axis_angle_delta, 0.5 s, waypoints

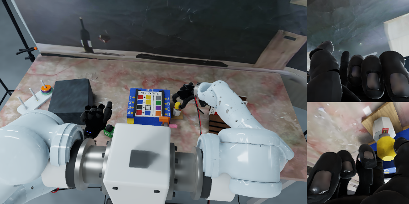R 490 -137 78, -29 34 -90, -91 -38 15, 26, tips -30 -122 202, -6 -159 189, -7 -127 124, 12 -123 117, 18 -112 91. L 317 157 249, 82 -53 -20, 25 3 97, 28, tips -9 128 210, 7 154 199, 4 121 123, 13 120 110, 28 119 94. Camera -191 -32 915, 64 2 -77, 7 -100 3

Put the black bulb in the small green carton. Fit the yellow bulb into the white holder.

right position: -0.2 -0.1 -1.3; rotation: -0.04 -0.01 -1.00 3.6; gripper: 0.0; thumb: 0.0 0.0 0.0; index: 0.0 0.0 0.0; middle: 0.0 0.0 0.0
left position: 0.0 0.0 0.0; rotation: -0.70 0.68 -0.23 0.1; gripper: 3.0; thumb: 0.0 0.0 0.0; index: 0.0 0.0 0.0; ring: 0.0 0.0 0.0
